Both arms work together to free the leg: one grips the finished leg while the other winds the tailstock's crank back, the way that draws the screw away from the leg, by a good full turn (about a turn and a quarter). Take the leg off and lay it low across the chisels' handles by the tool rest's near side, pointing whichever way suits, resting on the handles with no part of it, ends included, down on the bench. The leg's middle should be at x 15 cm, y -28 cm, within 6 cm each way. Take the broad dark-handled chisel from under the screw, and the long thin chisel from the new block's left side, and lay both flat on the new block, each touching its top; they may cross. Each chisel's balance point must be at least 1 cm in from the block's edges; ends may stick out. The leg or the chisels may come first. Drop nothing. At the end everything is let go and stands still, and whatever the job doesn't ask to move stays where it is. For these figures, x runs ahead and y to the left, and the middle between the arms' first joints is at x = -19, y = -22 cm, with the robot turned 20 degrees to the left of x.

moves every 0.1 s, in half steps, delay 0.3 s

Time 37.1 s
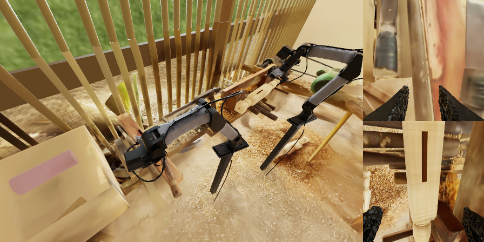C544 R665630491476595522440468574091 L460654348467583545582501557036

R504486499508502499500 L482508509494488487500
R504486499506502499500 L487506508494490487500
R504486501506500501500 L484506510494490487500
R504486501 L487510514496492487500
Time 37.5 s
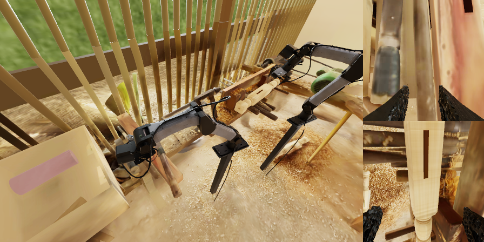C544 R666629490476594523441467574091 L452658354470585544580496560036

R502486500 L491508517496494487500
R502490502 L494506513496494489500
R500494502 L493502507493494491500
R498496502 L495502507494496489500
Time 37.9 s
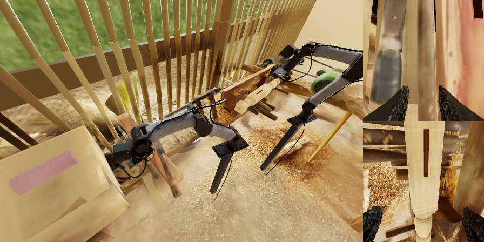C544 R667628490477594525441466573091 L449660355472586543577493563036

R497496504 L493502507493496491500
R497496504 L499502506495496491500
L508502503495498491500
L506496499495498495500
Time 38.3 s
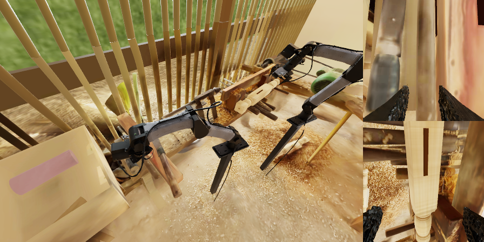C544 R667627490476594526442465573091 L447661357474586543576491565036

L503496496494498497500
L503496496494498497500
L503496496494498497500
L502496498494500497500
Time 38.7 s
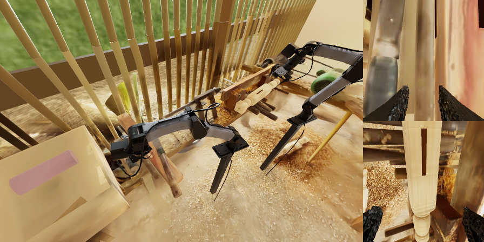C544 R667627490476593526442464573091 L447662358476587543575489565036

L500494500
L500496500
hold
L502506500
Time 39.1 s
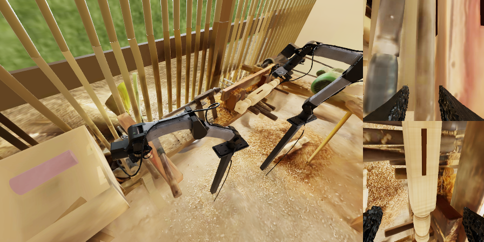C544 R667627490476593526442464573091 L447662358476588542575489566036

L502506500
hold
hold
hold
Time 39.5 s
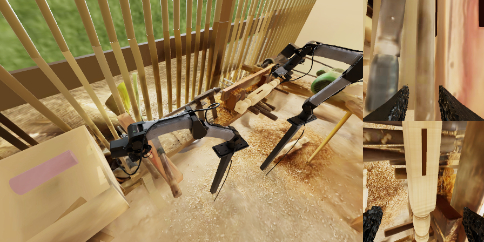C544 R667627490476593526441464573091 L447661358477588541575490565036

hold
L504508501500500502471
L508516501500500502471
L509522508503498507486
L497498508503498519500
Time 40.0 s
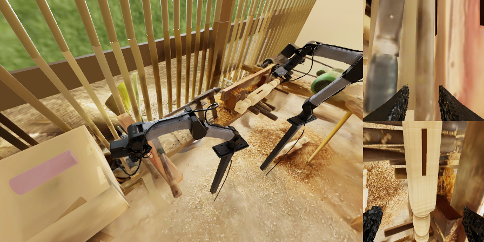C544 R667627490476593526441464573091 L447662358477588541575489565029

L486480510504498527500
L487492516507498521500
L487502518510498516500
L486510522509500510500
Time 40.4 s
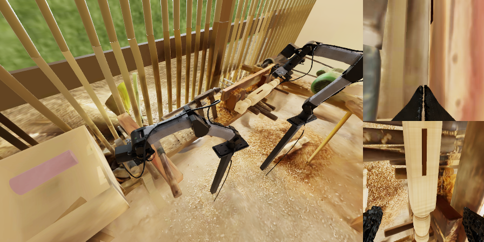C544 R667627490476593526441465573091 L450670359480588542574486565005

L488518522507500505500
L490526523505500505500
L490526521
L493526519
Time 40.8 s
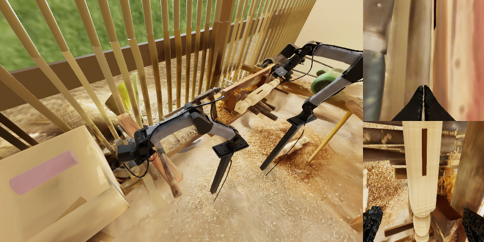C544 R667627490476594526441465573091 L449670360474586543574490566004

L494526513
L488526508
L483526503
L482524499
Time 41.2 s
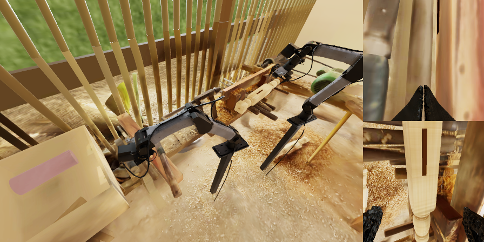C544 R667627490476594526441465573091 L448670360471585543574491567004

L488524498503502494500
L491524494503502492500
L491524492503502494500
L495524491503502492500
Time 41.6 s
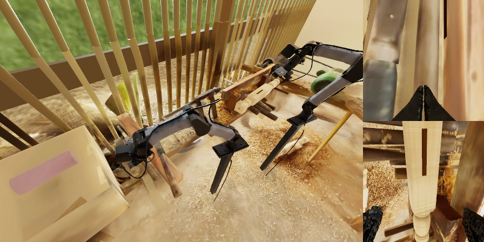C544 R667627490476594526441465573091 L444670359469585544574492567004

L508510491503502492500
L515498492503502492500
L523476494503504494500
L526460490
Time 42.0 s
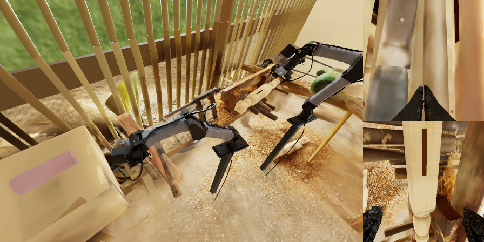C544 R667627490476594526441465573091 L441672358469585544574492567004

L530458493500502498532
L533460497500502500532
L527460498499502504516
L513450494498502510500
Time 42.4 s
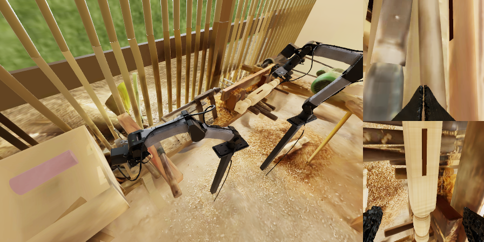C544 R667627490476594526441465573091 L443670358473585545574488566012

L511452496499502508500
L509458497499502506500
L509458495499502506500
L509458497499502506500
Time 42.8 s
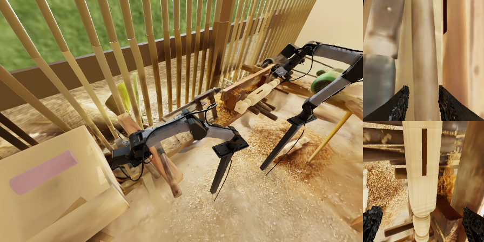C544 R667627490476594526441465573091 L446671358475585546574487566036

L507460497499500506500
L505468497
L499484496
hold
L496508499
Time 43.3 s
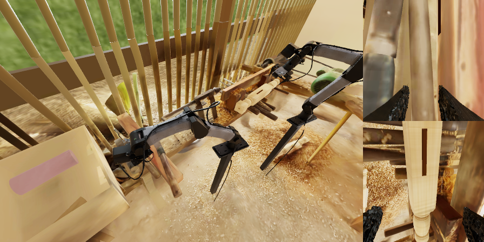C544 R667627490476594526441465573091 L447667358474585545575488566036

L496510501
L496510501
L496508501
L496508501
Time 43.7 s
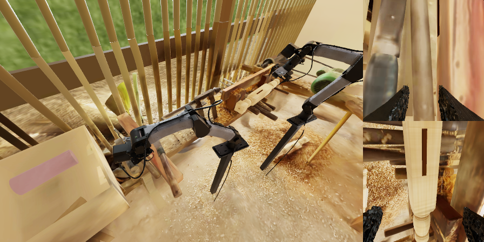C544 R667627490476594526441465573091 L447664357473585545575489566036

L496508501
L498508502
L498508502
L498508502
L490514512502500498500
L482520525505498495500
L474526534507498493500
L469528541508496491500
L477526543508496489500
L485524538508496489500
L491524527506496489500
L495528517506496491500
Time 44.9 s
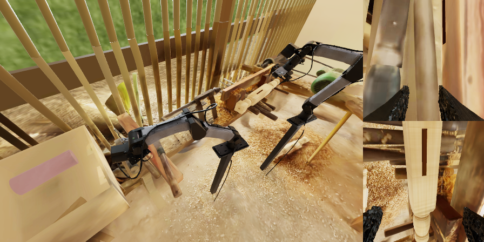C544 R667627490476594526441465573091 L443668360473584546574488566036

L498522514503496492500
L500522514503498492500
L497522516503498494500
L495526515503498494500
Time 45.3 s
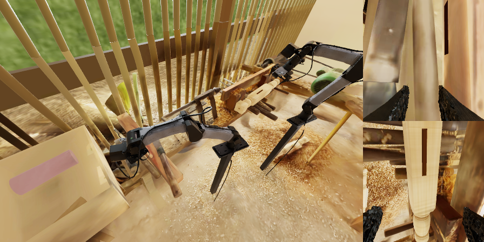C544 R667627490476594526441465573091 L440671363474584548574485566036

L493528517
L491530517
L491532517
L493530517
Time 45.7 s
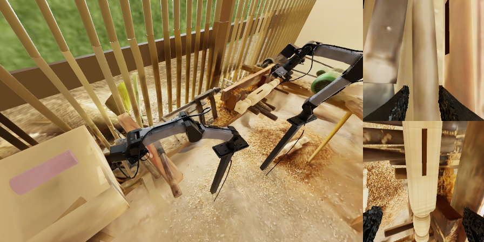C544 R667627490476594526441465573091 L440672363475584548573484566036

L493530517
L495530517
L495530517
L495530517
L497530518
L497528516
L498526514
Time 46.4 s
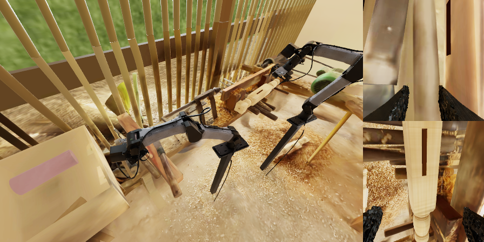C544 R667627490476594526441465573091 L440673364474584548573484567036

L500526512
L500524510
L502524511497502495500
L502522511497502493500
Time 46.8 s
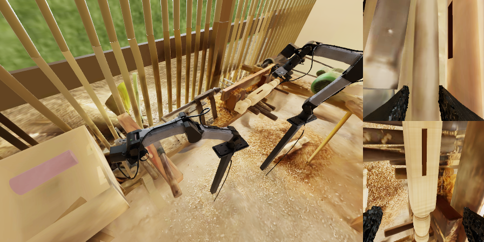C544 R667627490476594526441465573091 L439673364473583549572483567036

L503522509497502493500
L505520507497502493500
L510504500
L511490496
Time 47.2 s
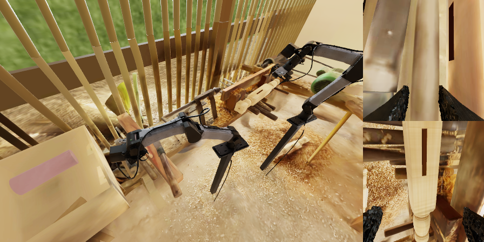C544 R667627490476594526441465573091 L438675365474583549573484567036

L511490496
L511490496
L511490496
L511490496
L511490496
L511490496
L511490498
L511490498
L508492499
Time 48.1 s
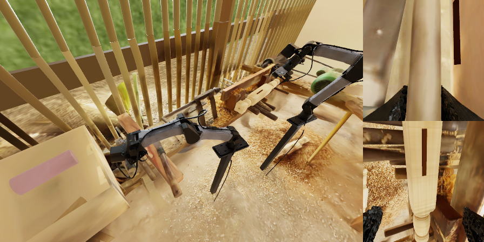C544 R667627490476594526441465573091 L438678366475584549573484566035

L508492499
L506486499
L504480501
L502480502504500501464
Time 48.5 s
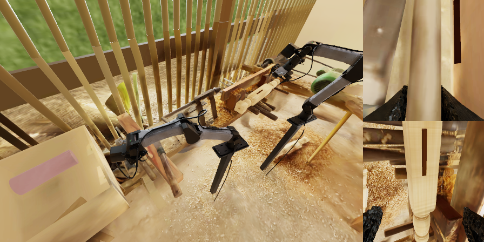C544 R667627490476594526441465573091 L438678366475584548573484566035

L495490507506500503464
L489498506507500505468
L488498508507500505468
L489498506507500505468
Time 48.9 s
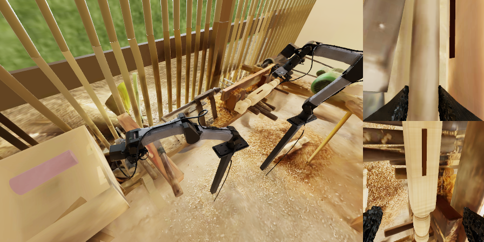C544 R667627490476594526441465573091 L440675365478586546572483567033

L489482506505500509490
L487468506500500514490
L487452504497500516490
L486438500495502519490
L484414497489502527490
L487390494484502534490
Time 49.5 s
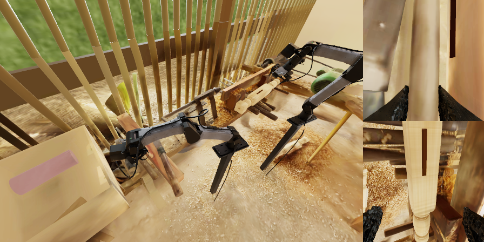C544 R667627490476594526441465573091 L440675365477586545572483568033

L487368492481504541490
L477354490480506549490
L470358495479510555490
L464368498476514559490
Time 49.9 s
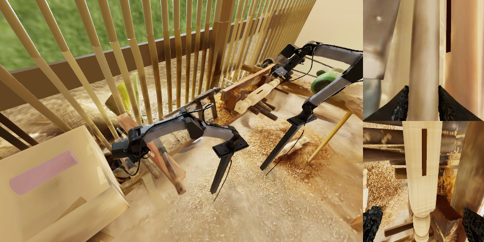C544 R667627490476594526441465573091 L443671364477588542571486569033

L454398498479512553490
L442418496482512550490
L436438495484512546490
L435448489486510544490
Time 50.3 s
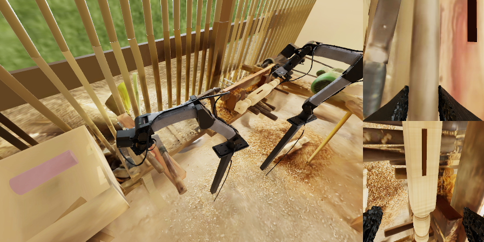C544 R667627490476594526441465573091 L449658364472589537572495569033

L435448487487508542490
L433444487486508544490
L435444487489506543490
L439448488489504539490
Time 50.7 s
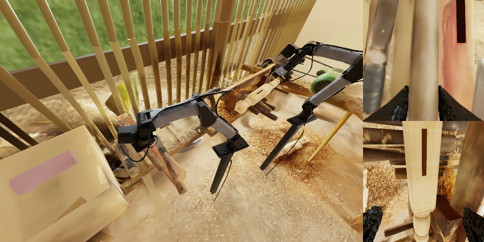C544 R667627490476594526441465573091 L450656366472589536574497567033

L445458489492502533490
L453476492493502527490
L459488493497500520490
L468492495497500516490
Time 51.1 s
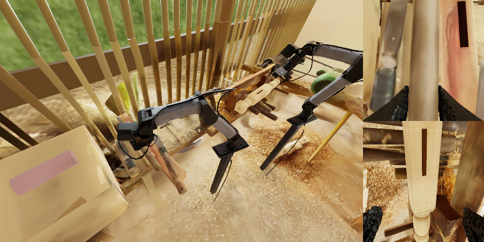C544 R667627490476594526441465573091 L447651365465587534576505565033

L474492496498500512490
L482496497499500508490
L490500498
L494502499
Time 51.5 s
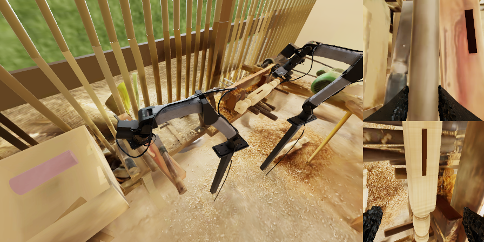C544 R667627490476594526441465573091 L444649364459585533576512564033

hold
hold
hold
hold
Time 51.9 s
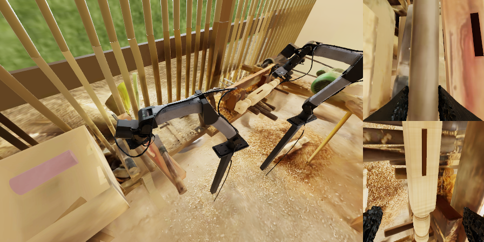C544 R667627490476594526441465573091 L442649364456584532575515564033

L511504518500508500490
L522504536498516502490
L534504552497524504490
L540494562497530508490
L537478559496532513490
L533472554495530517490
L524484538496524513490
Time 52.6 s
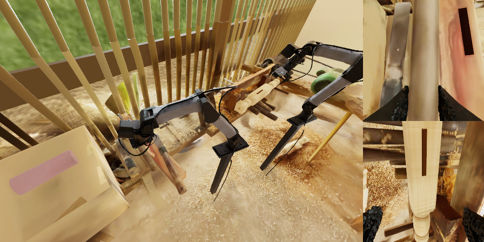C544 R667627490476594526441465573091 L445653369460585534580513559033

L518502527496518510490
L508518513497510506490
L509530506499506504490
L506528501
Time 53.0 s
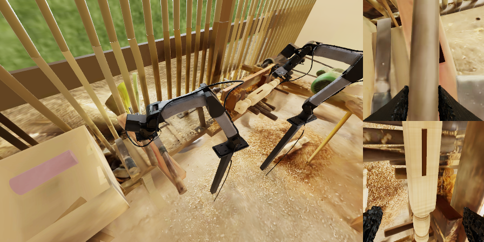C544 R667627490476594526441465573091 L450651377461584538586519547033

L504526501
L502520500
L502518500
L502518500
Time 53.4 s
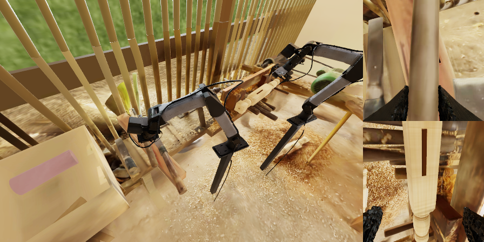C544 R667627490476594526441465573091 L451657378462584538588520544033

L504524501
L508524499
L508522499
L510522500499500496514
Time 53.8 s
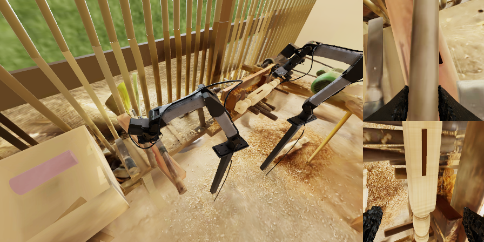C544 R667627490476594526441465573091 L450658378460583539587522544033

L510524500499500494514
L510524500499500494512
L516526499499500492500
L518526499500498490500
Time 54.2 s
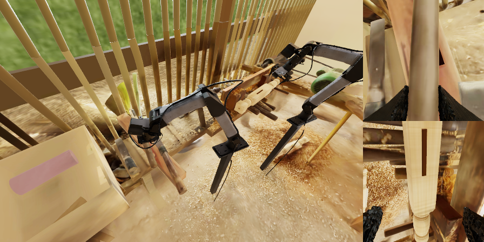C544 R667627490476594526441465573091 L450658378458582539587524543039

L514520498499500492500
L514488490
L521464483
L526440478501500496500
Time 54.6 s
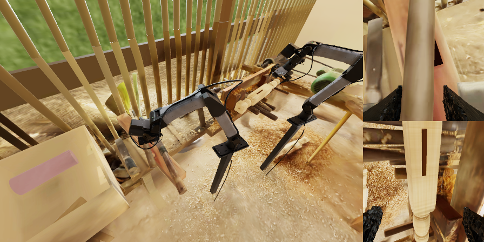C544 R667627490476594526441465573091 L450660378459582539587523543045

L529416474
L536398466504494501505
L543388463504490503505
L560392459504484501512
